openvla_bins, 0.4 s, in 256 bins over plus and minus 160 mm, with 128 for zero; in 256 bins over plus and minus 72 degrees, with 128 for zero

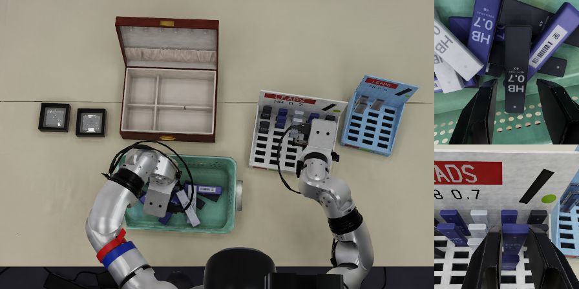R 218 -37 1290, 14 -68 72, 99 15 -6, 19. L -118 88 1346, -5 25 97, -96 -27 2, 34. Camera 1367, 0 -28 -96

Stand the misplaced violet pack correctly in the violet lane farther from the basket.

128 130 135 128 128 128 20 128 129 129 128 128 128 107
